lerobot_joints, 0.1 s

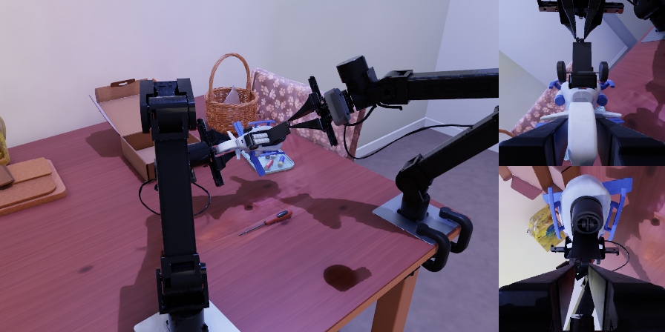R joints 24 50 36 -15 -23 -67, 246 -123 199, 58 69 -43, -66 10 -74, 15. L joints -25 118 53 56 70 -125, 325 -12 136, -6 -100 -7, -68 9 -73, 24. Camera -486 516 633, 71 -50 -50, -57 -82 0
{"right_j1.pos": 23.7, "right_j2.pos": 49.5, "right_j3.pos": 36.1, "right_j4.pos": -14.7, "right_j5.pos": -22.8, "right_j6.pos": -66.8, "right_grip.pos": 17, "left_j1.pos": -24.5, "left_j2.pos": 117.8, "left_j3.pos": 52.8, "left_j4.pos": 55.7, "left_j5.pos": 69.8, "left_j6.pos": -125.2, "left_grip.pos": 27}

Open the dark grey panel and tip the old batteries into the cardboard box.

{"right_j1.pos": 23.3, "right_j2.pos": 48.9, "right_j3.pos": 35.7, "right_j4.pos": -15.1, "right_j5.pos": -22.1, "right_j6.pos": -66.5, "right_grip.pos": 32, "left_j1.pos": -24.7, "left_j2.pos": 117.8, "left_j3.pos": 52.8, "left_j4.pos": 56.0, "left_j5.pos": 70.4, "left_j6.pos": -125.5, "left_grip.pos": 0}
